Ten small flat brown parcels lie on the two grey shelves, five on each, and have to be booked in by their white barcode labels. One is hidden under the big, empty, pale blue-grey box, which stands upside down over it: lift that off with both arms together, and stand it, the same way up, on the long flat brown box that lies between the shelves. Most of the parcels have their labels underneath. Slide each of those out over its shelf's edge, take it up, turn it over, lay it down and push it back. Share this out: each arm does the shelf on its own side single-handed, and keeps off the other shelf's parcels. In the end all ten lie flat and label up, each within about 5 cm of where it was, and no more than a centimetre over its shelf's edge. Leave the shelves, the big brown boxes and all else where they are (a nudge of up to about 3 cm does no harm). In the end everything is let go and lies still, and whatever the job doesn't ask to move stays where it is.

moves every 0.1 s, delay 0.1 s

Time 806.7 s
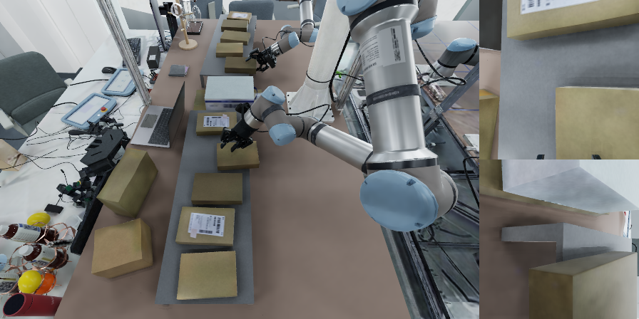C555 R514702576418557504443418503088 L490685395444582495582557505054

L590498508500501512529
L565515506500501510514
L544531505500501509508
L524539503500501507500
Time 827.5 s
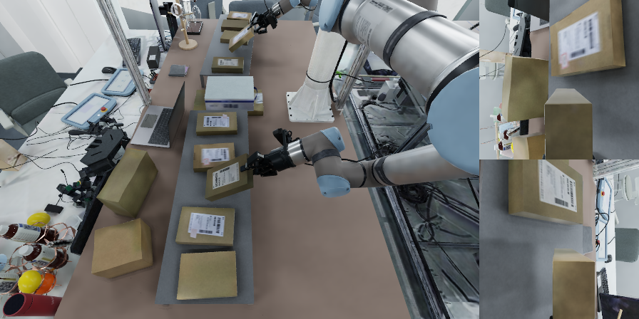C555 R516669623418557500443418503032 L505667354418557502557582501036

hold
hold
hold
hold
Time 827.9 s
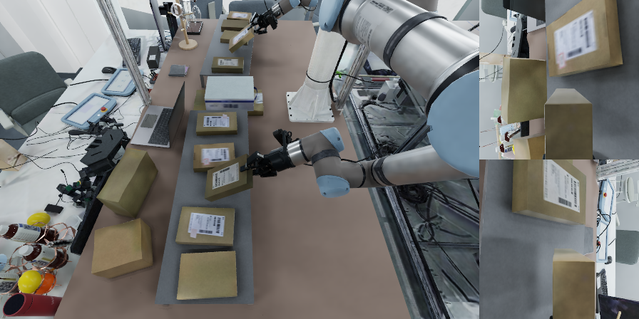C555 R516670623418557500443418500032 L505667354418557502557582498036

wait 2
R500507500 L500506500
R500514500 L500513501
R501524500500500500514 L501523502500500500514
R502531500500500500507 L501530503500500500508
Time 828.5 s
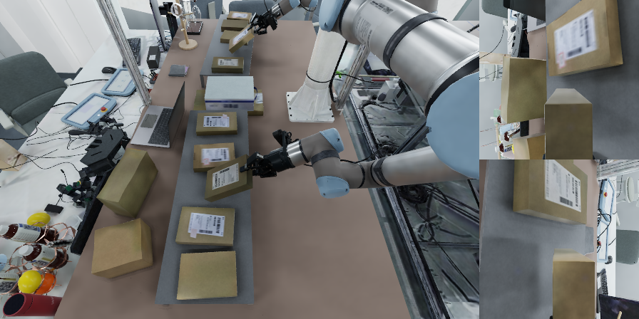C555 R516671623418557500443418500032 L505668354418557502557582499036

R508541499500500500513 L506539502499500500511
R514548499500500500513 L512545501499500500512
R516555499500500500519 L516551501499500500518
R517559500500500500513 L519556500500501500508
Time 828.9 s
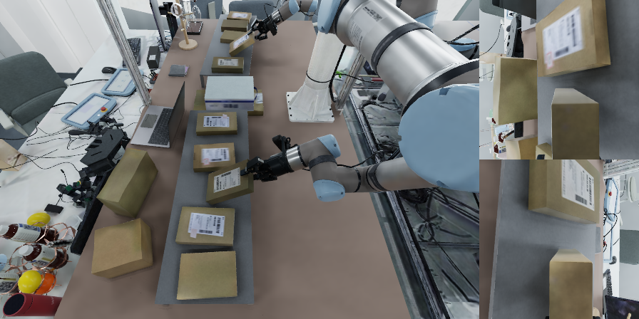C555 R517680623418557500443418500042 L506677355418557502557582499046

R513560500500500500519 L516559500500501500518
R509560500500500500517 L513561500500501500516
R503551500500500499536 L507557500500501500537
R498541499499500499534 L503553501500500500534
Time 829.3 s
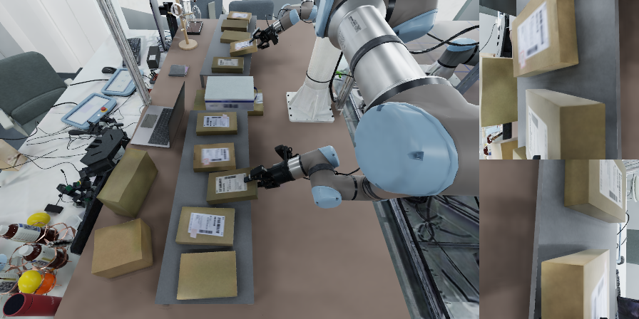C555 R521694623418557501443418500057 L509690354418557502557582499057

R506523499499500494526 L503539501500500498528
R516507499500500489525 L505527501500500496525
R520489500500500485512 L515510500499500490515
R520474500500500481500 L524496500499500486500
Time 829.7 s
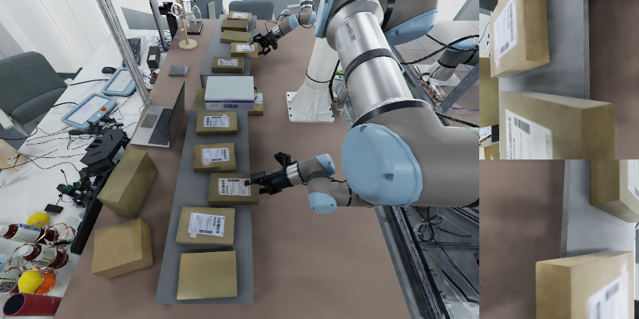C555 R522701623420560500440420501087 L510701355419558502558581499088

R510472500500500483500 L522481500499500483500
R498472501500500486500 L517470499499500482500
R484480500500500491500 L503472499499501486500
R474487500500500495500 L491476500499501490500
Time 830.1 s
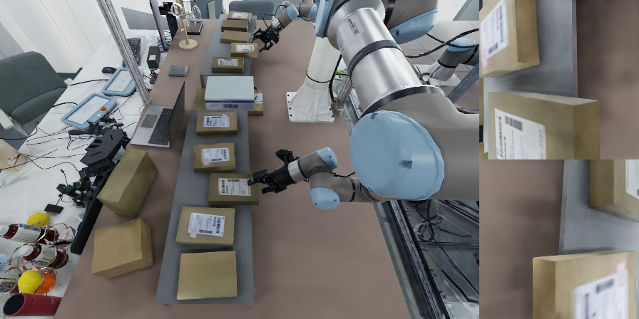C555 R525696623429571500429429501087 L515698355427568502568573499088

R459492500 L477484500500501494500
R446495499 L467490501500501497500
R436498500 L453494503
R430498500 L443497502
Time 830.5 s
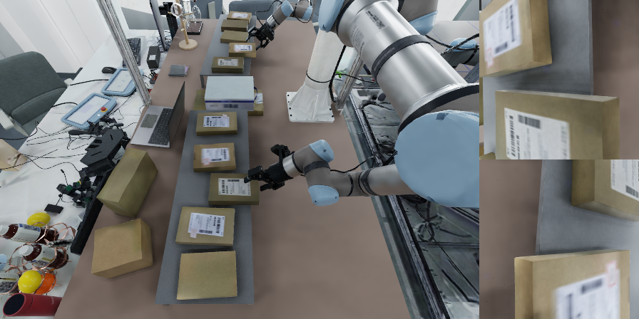C555 R516693623432573501427432501087 L511694354432573502573568498088

R436498500 L444498502
R443498500 L448498502
R460498500 L463499501
R474499500 L476499500
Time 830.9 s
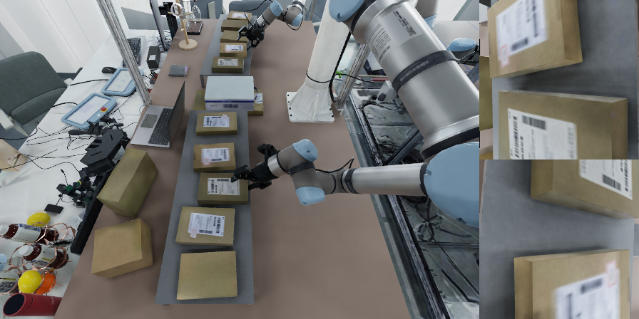C555 R501693623432573501427432501087 L498693355432573502573568498088

R485499500 L487500500
R493500500 L494500499
R496500500 L497500499
R498500500
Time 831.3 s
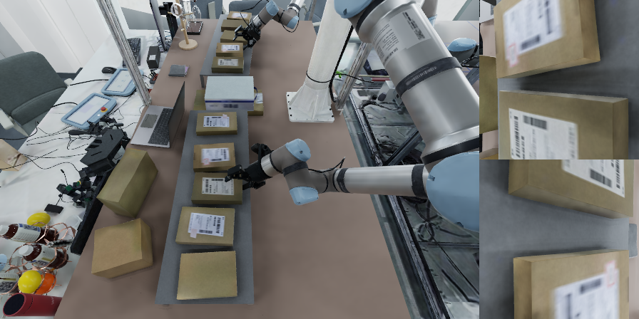C555 R496693623432573500427432501087 L494693355432573502573568498088

hold
hold
hold
hold
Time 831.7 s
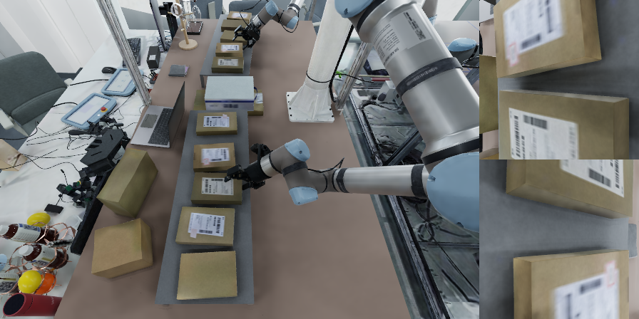C555 R496693623432573500427432501087 L493693355432573502573568498088

hold
R502494500 L503492500
R503489500 L505483500
R507475501 L508466498
R509463501 L510452496
R507459505500501499460 L501455484500499499460
R504459509500501499460 L493463473500499498460
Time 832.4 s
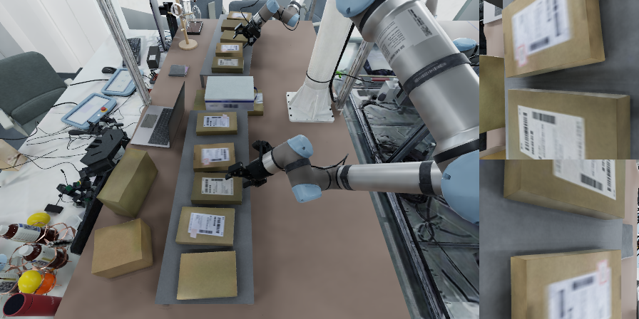C555 R497688623432573500427432501087 L495686354432573502573568498088

R494471519500502497460 L476479451500498496460
R486482529500503496490 L463492434500498494490
R473494543500505494460 L452502420500498493460
R464503554499506493460 L445507411501498493460
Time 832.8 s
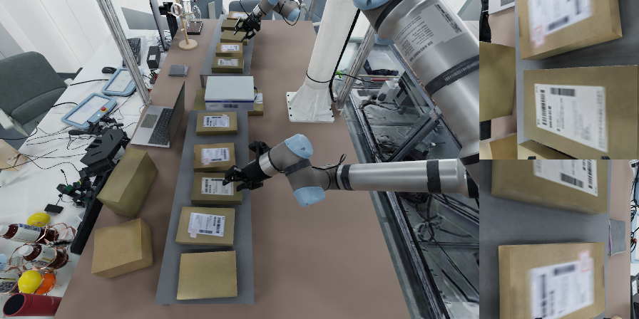C555 R496681627433574501426433502053 L490680344434575500575566499056

R456509562499507492460 L441509406501498493460
R451512566499507492460 L439509404501498493460
R449513569499508491464 L439510403501498493460
R448514571499508491478 L438510402501498492471
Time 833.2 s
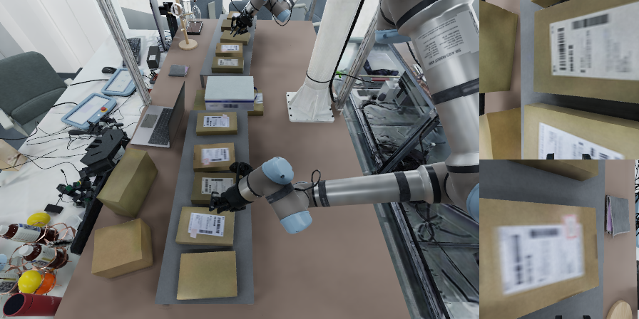C555 R487682641438578504422438506015 L477683322439579499579561500022

R447514572499508491491 L439510402501497492486
R447515572499508491493 L439510402501497492492
R450514568499508491500 L440510404501497492500
R454513563499507492500 L442510406500497493500
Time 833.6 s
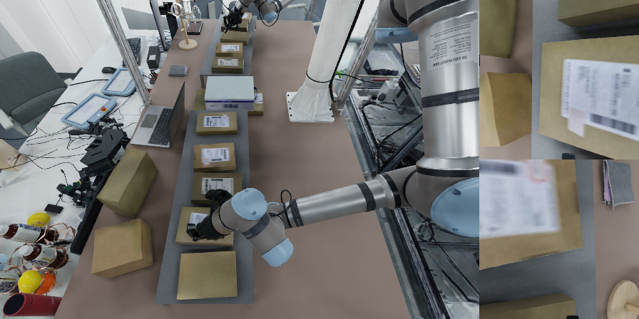C555 R474686658444583507418444512000 L462686299444583498583556502001

R463510551499506493500 L451507422500498494500
R472508540499504495500 L461505438500498495500
R482505526499503497500 L474503459500499497500
R489503516 L485501476
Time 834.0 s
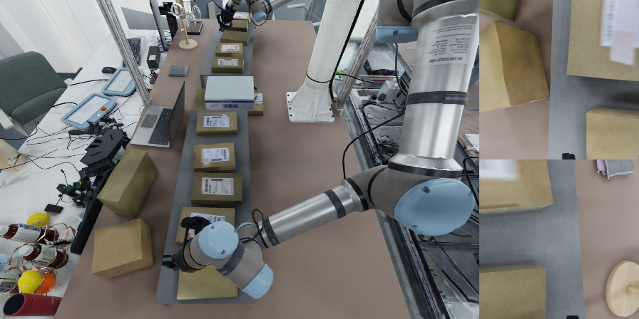C555 R464689671450586509416449516000 L450689279449586497586551504001

R494501508 L492500487
R497500504 L496499494
R499500502 L498499497
L498499499
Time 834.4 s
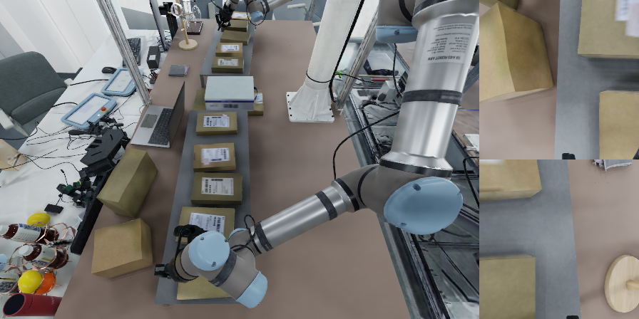C555 R463689674451587510415450518000 L447689275450587497587550504001

hold
hold
hold
hold
